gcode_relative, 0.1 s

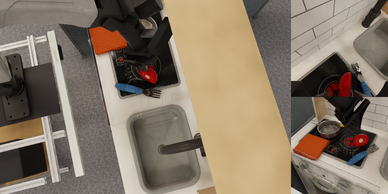R 406 -37 71, 42 -53 -74, -66 -74 16, 47. Camera 350 -251 793, 4 16 -99, 97 -23 0

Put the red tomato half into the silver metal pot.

G91 G1 X0.0 Y0.0 Z0.0 A-0.2 B0.0 C0.1 S47.6
